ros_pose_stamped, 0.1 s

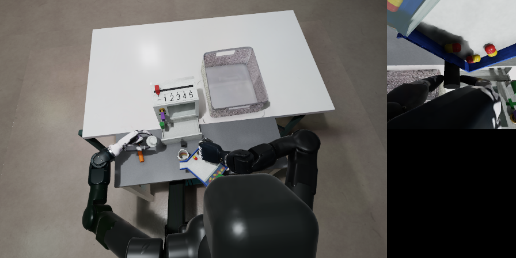R 368 -7 147, 54 1 -84, -2 100 0, 23, tips -15 83 173, -17 131 182, -23 96 122, -42 99 120, -60 102 115. L 413 234 152, -29 -96 -2, 95 -29 9, 40, tips -4 93 170, -6 150 180, 4 105 117, 24 109 118, 42 111 116. Camera 63 58 1043, 40 -1 -91, -8 -100 -2
right_pose: {position: {x: 0.3677, y: -0.0066, z: 0.1473}, orientation: {x: -0.008, y: 0.960, z: 0.003, w: 0.281}}
right_gripper: {position: 0.0229}
right_thumb: {thumb_x: -0.0152, thumb_y: 0.0827, thumb_z: 0.1729}
right_index: {index_x: -0.0168, index_y: 0.1312, index_z: 0.1819}
right_middle: {middle_x: -0.0232, middle_y: 0.0959, middle_z: 0.1220}
right_ring: {ring_x: -0.0424, ring_y: 0.0993, ring_z: 0.1196}
right_little: {little_x: -0.0604, little_y: 0.1018, little_z: 0.1150}
left_pose: {position: {x: 0.4134, y: 0.2340, z: 0.1519}, orientation: {x: 0.590, y: 0.402, z: -0.543, w: 0.443}}
left_gripper: {position: 0.0398}
left_thumb: {thumb_x: -0.0043, thumb_y: 0.0931, thumb_z: 0.1697}
left_index: {index_x: -0.0062, index_y: 0.1501, index_z: 0.1797}
left_middle: {middle_x: 0.0044, middle_y: 0.1051, middle_z: 0.1169}
left_ring: {ring_x: 0.0240, ring_y: 0.1092, ring_z: 0.1177}
left_little: {little_x: 0.0419, little_y: 0.1114, little_z: 0.1162}

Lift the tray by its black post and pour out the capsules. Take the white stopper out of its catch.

right_gripper: {position: 0.0000}
right_index: {index_x: -0.0168, index_y: 0.1311, index_z: 0.1819}
left_pose: {position: {x: 0.4073, y: 0.2333, z: 0.1529}, orientation: {x: 0.565, y: 0.393, z: -0.566, w: 0.453}}
left_gripper: {position: 0.0000}
left_index: {index_x: -0.0062, index_y: 0.1500, index_z: 0.1797}
